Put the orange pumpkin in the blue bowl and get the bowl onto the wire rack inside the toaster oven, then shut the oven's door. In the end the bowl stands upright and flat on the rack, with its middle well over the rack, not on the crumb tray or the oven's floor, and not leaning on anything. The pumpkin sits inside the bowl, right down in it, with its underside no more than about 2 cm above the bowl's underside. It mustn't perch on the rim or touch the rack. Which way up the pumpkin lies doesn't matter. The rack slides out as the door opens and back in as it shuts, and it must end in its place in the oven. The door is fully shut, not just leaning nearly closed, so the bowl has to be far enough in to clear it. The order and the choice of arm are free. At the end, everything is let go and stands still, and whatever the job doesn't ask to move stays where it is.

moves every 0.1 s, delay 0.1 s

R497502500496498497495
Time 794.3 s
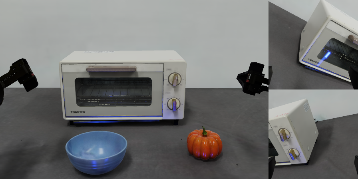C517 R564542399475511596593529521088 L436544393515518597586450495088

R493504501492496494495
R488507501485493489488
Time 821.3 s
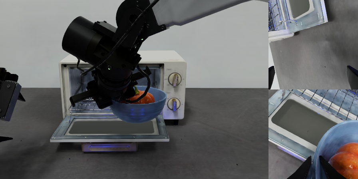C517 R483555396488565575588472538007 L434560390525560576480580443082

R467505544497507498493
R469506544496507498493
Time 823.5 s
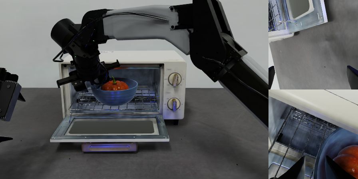C517 R469560438497568573591472530022 L434560390525560576480580443082

hold
R501491491
R501480483
R504471475
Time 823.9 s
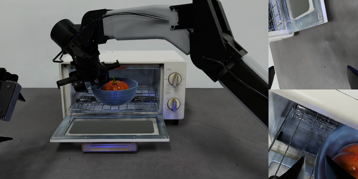C517 R469560437497569573591471531022 L434560390525560576480580443082

R507464473
R515467467
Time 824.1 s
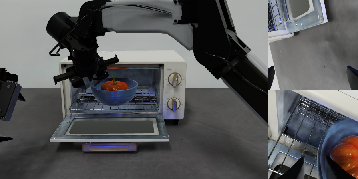C517 R468555431496569572591472532022 L434560390525560576480580443082

R522474461
R528477458
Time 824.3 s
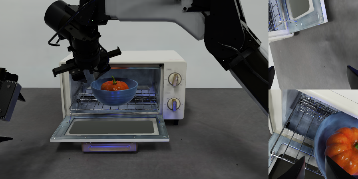C517 R471550424496569572590472532022 L434560390525560576480580443082

R531477459501503501500
R540480467502502504505 L511506504500501500500
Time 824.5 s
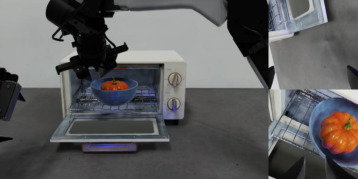C517 R476546415496569572590471532022 L434560390525560576480580443082

R547484473503501506505 L522512509501502500500
R551487483504500509507 L531519515501501500500
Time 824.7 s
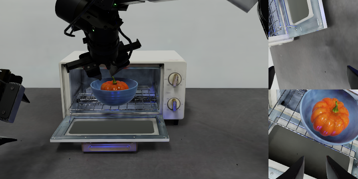C517 R484544408495569572590472532025 L438562390528560575478580444082

R551489489504499511505 L535520519502500500500
R552491492504499511507 L535519522503499499500
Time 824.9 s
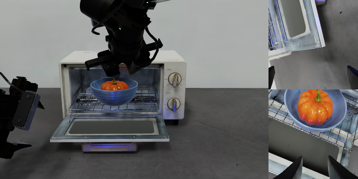C517 R495543405492568573592476532029 L446566393531561573476579444082

R551491492503498511505 L533515525504498499500
R550492491503497510507 L526508529505498499500
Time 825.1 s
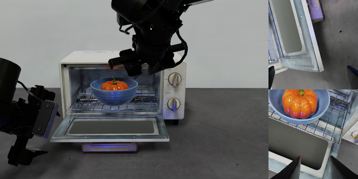C517 R505542403487566574593482532033 L453572396532562572474579444082

R551493491503497509505 L519501533505498498500
R550494490503497509507 L514497533505499498500
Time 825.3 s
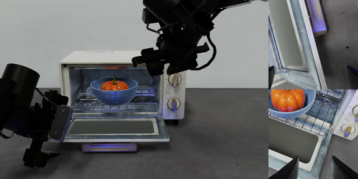C517 R515541402482564575593487533037 L458575400532561572475579444082

R549494490503497509505 L514495532505500498500
R537494492502497507505 L508496520504500499500
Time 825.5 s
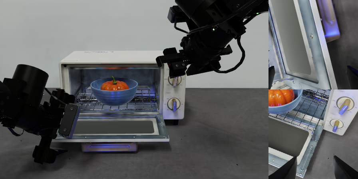C517 R526541400478562575594492534041 L460575406532560573475580445082

R526495494502497505500 L503496510503500499500
R512497497501498502500 L501497503
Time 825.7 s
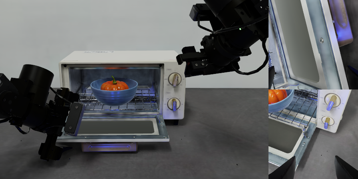C517 R532540399474560576593495535043 L462575409533559574476581446082

R504496499 L500498502
R501496499 L500498502
